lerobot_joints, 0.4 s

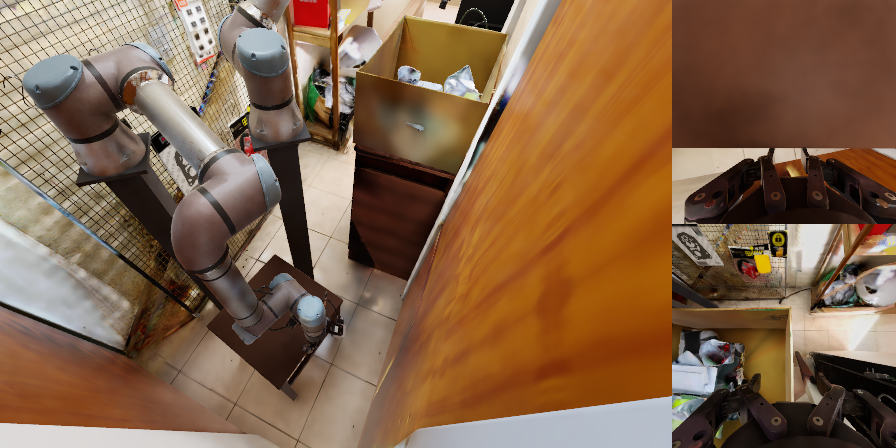R joints 14 -46 57 -97 -84 57, 340 -916 334, 7 8 -99, 74 -68 0, 88. L joints -62 13 66 -171 -90 -8, -462 -184 -372, -3 -2 -100, 61 -80 0, 44. Camera -752 -154 746, 55 -18 -81, -30 -95 0
{"right_j1.pos": 14.3, "right_j2.pos": -46.2, "right_j3.pos": 57.0, "right_j4.pos": -97.2, "right_j5.pos": -84.3, "right_j6.pos": 57.3, "right_grip.pos": 100, "left_j1.pos": -61.7, "left_j2.pos": 12.9, "left_j3.pos": 66.1, "left_j4.pos": -170.5, "left_j5.pos": -89.8, "left_j6.pos": -8.4, "left_grip.pos": 50}

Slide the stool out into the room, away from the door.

{"right_j1.pos": 14.3, "right_j2.pos": -46.2, "right_j3.pos": 57.0, "right_j4.pos": -97.2, "right_j5.pos": -84.3, "right_j6.pos": 57.3, "right_grip.pos": 100, "left_j1.pos": -63.0, "left_j2.pos": 12.1, "left_j3.pos": 72.5, "left_j4.pos": -175.8, "left_j5.pos": -89.7, "left_j6.pos": -9.7, "left_grip.pos": 50}
